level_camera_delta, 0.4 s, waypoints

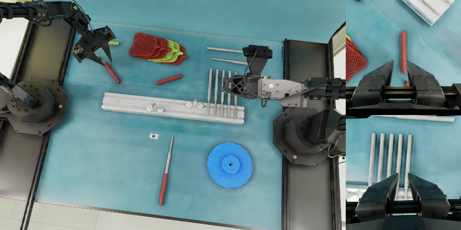R 235 809 344, -6 91 41, 100 8 -4, 18. L -228 840 453, 39 84 -38, -80 10 -59, 20. Camera 897, 1 96 29, 100 -1 0

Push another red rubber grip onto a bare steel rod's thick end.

R504522501500506498501 L500500500500500500499
